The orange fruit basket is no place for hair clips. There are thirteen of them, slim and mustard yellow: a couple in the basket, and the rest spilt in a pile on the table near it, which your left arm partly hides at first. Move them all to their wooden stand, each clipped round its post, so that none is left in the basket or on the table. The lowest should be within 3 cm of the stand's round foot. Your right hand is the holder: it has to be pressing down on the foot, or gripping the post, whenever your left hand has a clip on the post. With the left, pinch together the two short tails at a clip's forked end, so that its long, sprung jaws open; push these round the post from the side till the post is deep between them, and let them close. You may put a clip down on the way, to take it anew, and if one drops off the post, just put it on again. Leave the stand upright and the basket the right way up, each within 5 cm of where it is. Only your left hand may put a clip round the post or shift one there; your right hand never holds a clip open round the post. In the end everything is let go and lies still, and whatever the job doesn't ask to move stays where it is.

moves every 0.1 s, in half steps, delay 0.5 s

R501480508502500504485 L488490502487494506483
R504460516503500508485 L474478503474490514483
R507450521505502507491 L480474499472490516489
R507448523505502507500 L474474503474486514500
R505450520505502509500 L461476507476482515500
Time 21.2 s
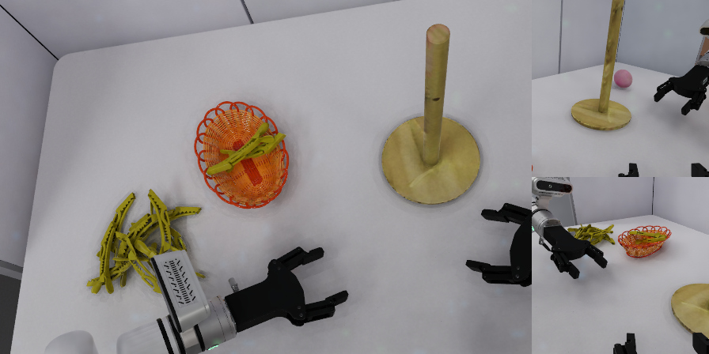C567 R522703296418548531537503593063e571633232 L477704287586533539546484413062e430638227

R507452519505500507500 L466478502474484517500
R507450521505500507500 L468476502474486517500
R505450522505502507500 L468476502474486517500e477498495
R505450522505502509500 L472476504476484517500e469496496
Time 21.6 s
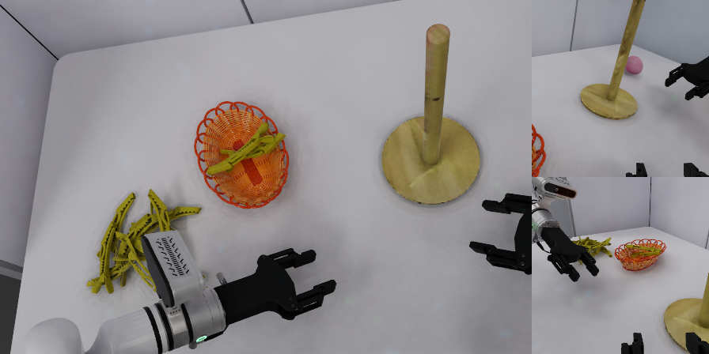C567 R523695299416544532537502593049e572633233 L472700288580548537554472421046e434640218

R505450522505500509500e519492504 L462478503477482521500
R507450521505500507500e519492504 L462478503477482521500
R511450523505502507500 L469474506478482519500
R507450521505502507500 L469474506480482519500e455488530
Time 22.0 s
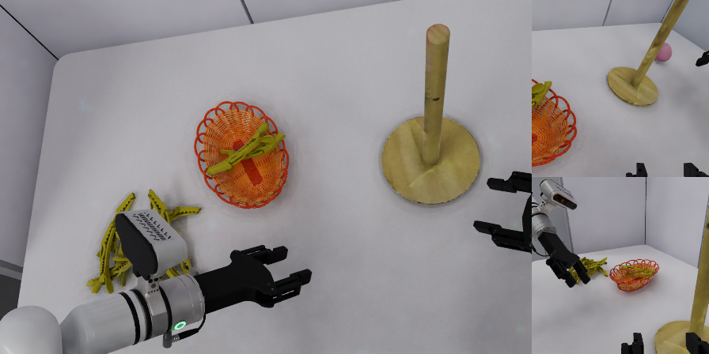C567 R524685303414538534538502593049e573632233 L466695289569564535567463435046e433640214

R505450522505502507500 L468472504480482519500e448484535
R505448520505500509500 L460472505481480523500
R505450520505500509500 L463474509483480522500
R505450522505502507500 L471472508484480520500e469476556
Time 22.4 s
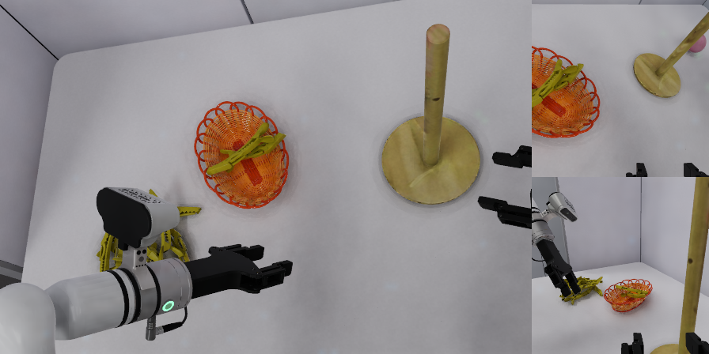C567 R524675307412531536538502592049e575631234 L459690290554578530580462454046e429639217

R505450520505502507500 L469472506482478520500e465470559
R505448520505500507500 L463470509485478522500
R505450522505500507500 L465472509487478524500
R505448522505500509500 L469472506487478522500
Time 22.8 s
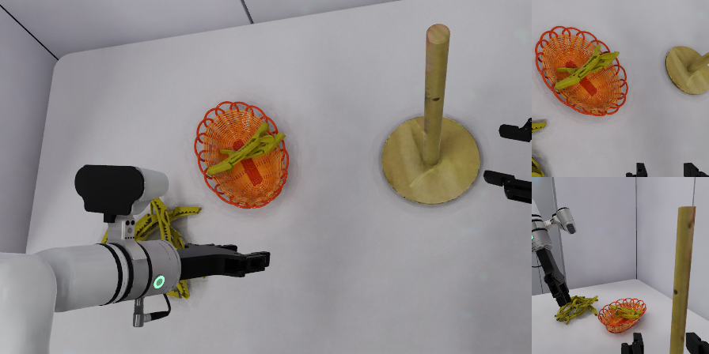C567 R525665311411524538539501592049e576630236 L452684290539589524591468474046e422636225

R507450519505502509500 L469470506487476522500e484458563
R507450519505502507500 L469470508489476524500e481454559
R505450520505500507500 L463468509489478524500
R502468512 L479482507494486515500
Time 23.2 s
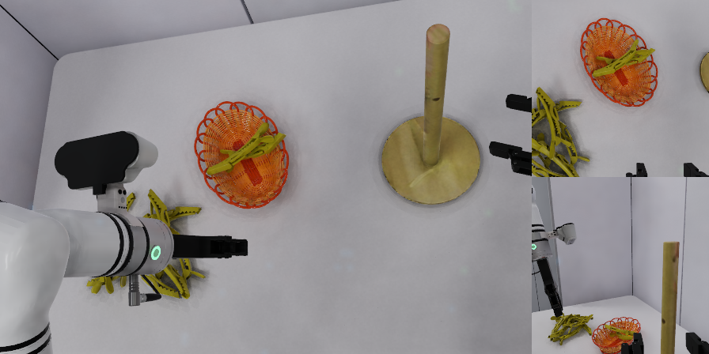C567 R526654316410517539540501592049e577628238 L446679291521596518598479495046e418631238

R501490504 L493492505
hold
hold
hold
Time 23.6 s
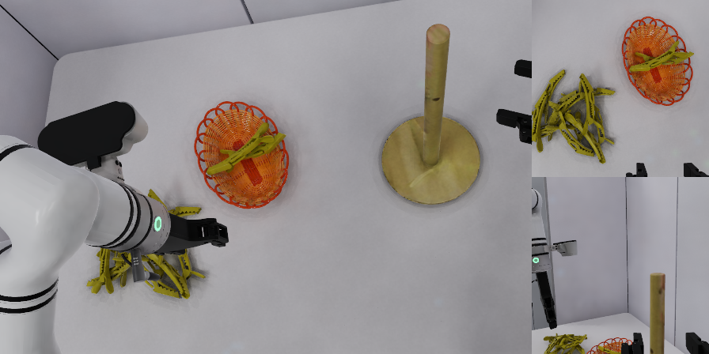C567 R527644320409510541541501591049e578627241 L440673292503599510599496515046e417625249

L476512489509502495512
L455524478519502491512
L439532466519500491507
L441532467521500491500e433514370
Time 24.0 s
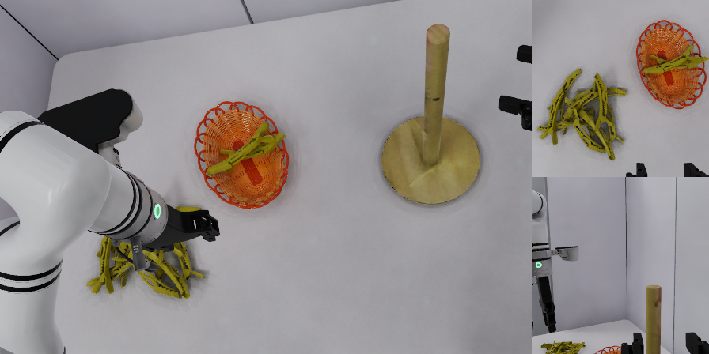C567 R527642321409509541541500591049e578626242 L438672293498600509598500519046e417622251

L441532467521498491500e443506358
L437530464521500491500
L441530465521500491500
L443532463521498491500
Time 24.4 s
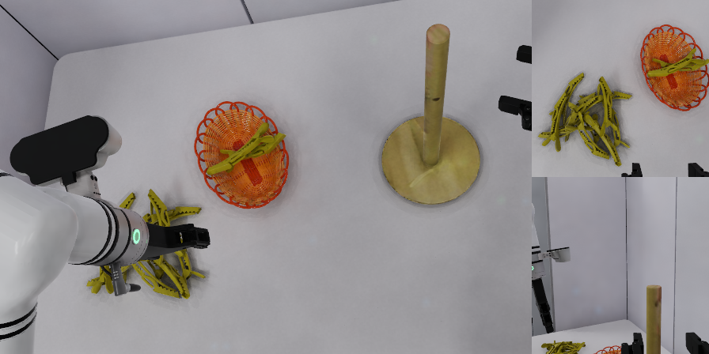C567 R527642321409509541541500591049e578626242 L433675290502598518599495516056e411626241

L445532465521498489500
L443532465519498489500
L443530467521498489500
L445530467521498489500e538490437
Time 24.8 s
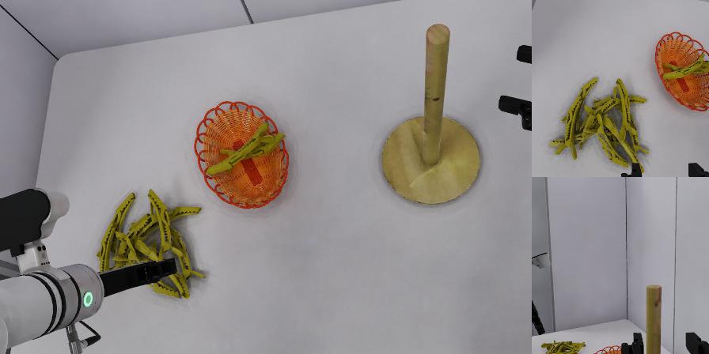C567 R527642321409509541541500591049e578626242 L421681285509594534598486512056e403628213

L445530467521496489500e533494457
L450528470523496487500
L452524474521496489500
L459518479517496490500
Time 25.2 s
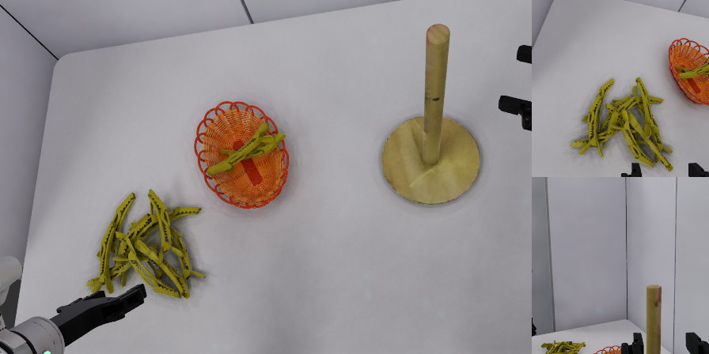C567 R527642321409509541541500591049e578626242 L409687279516586548597478506056e408626189

L470514486513498492500
L483508494507500495500
L487506496505500495500
L485506494508500497500
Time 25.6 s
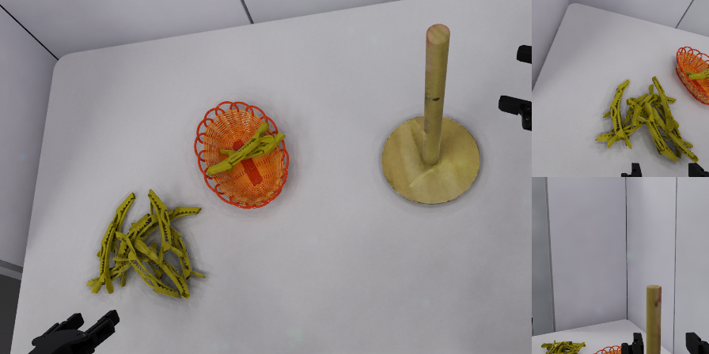C567 R527642321409509541541500591049e578626242 L398693272522576561596472501056e413624181

L483506492508500497500
L487504496506500497500
L488502498504500498500
L490502497504500498500
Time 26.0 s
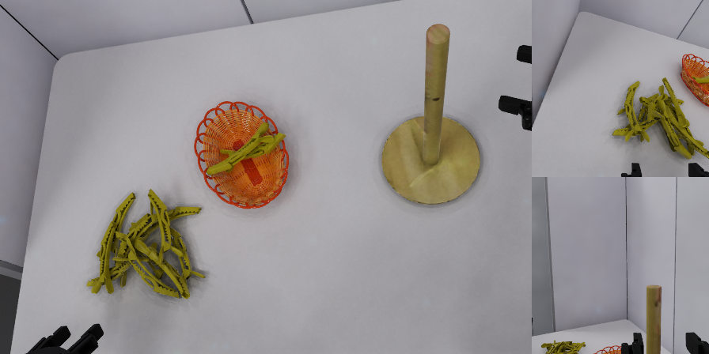C567 R527642321409509541541500591049e578626242 L392696269525570567594467500056e412624182

L490502497506500499500
L492504497
L494504497504500498500
L496500499
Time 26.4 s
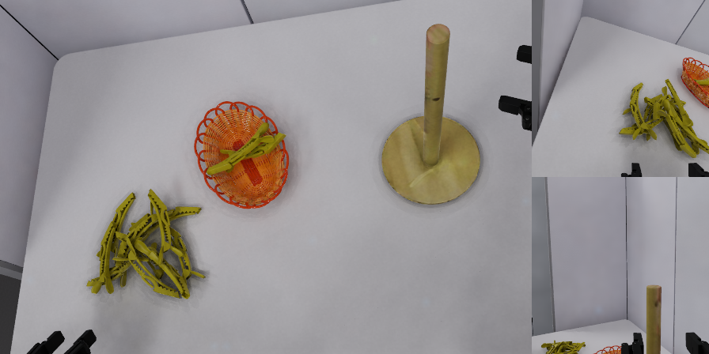C567 R527642321409509541541500591049e578626242 L389697268526567570594466498056e411625184

hold
L498496502
hold
hold
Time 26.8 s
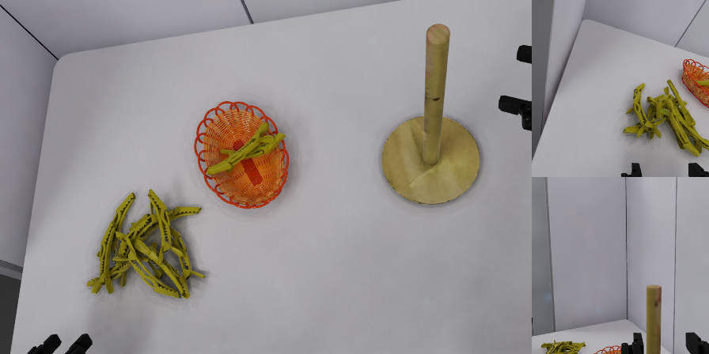C567 R527642321409509541541500591049e578626242 L387699267527564572594465497056e409625185

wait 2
R483490508 L505508522498500500495
R466482519 L510518543498500498495
R456478522 L513520553
R456482520 L513522551498500496500
R458486518 L514524545
R460488517 L513524541
